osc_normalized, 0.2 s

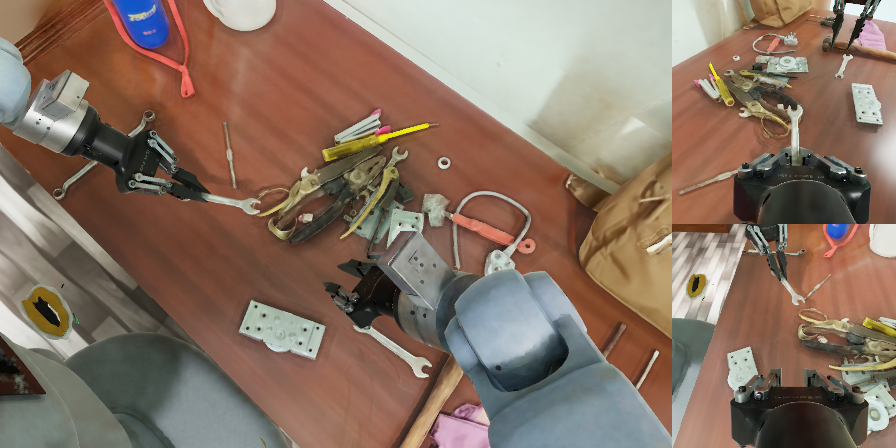R 373 -69 114, -3 62 -79, 100 6 0, 28. L 343 165 79, 36 -61 -71, -87 -50 -2, 12. Camera 228 -202 751, 29 26 -92, 67 -74 0

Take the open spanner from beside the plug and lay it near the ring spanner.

[0.015, -0.332, -0.096, 0.037, 0.003, 0.036, 0.45, -0.107, 0.147, -0.047, -0.002, -0.002, 0.400, 1.00]
